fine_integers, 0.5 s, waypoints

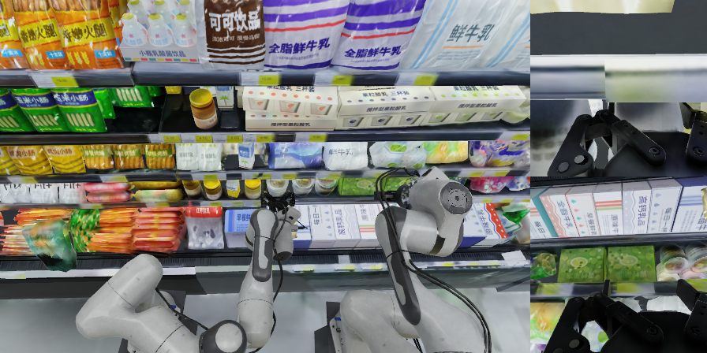R 350 -425 605, 48 -1 -88, -3 100 -2, 87. L 514 -54 324, 96 9 -25, -10 100 0, 79. Camera -134 -28 1462, 52 2 -85, 7 -100 2
34977,-42514,60473,-466,26405,-228,8704,51357,-5387,32398,-841,18205,712,7885

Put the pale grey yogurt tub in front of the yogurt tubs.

34978,-42516,60479,-466,26404,-228,8705,51025,-5414,32022,-810,18295,762,8760
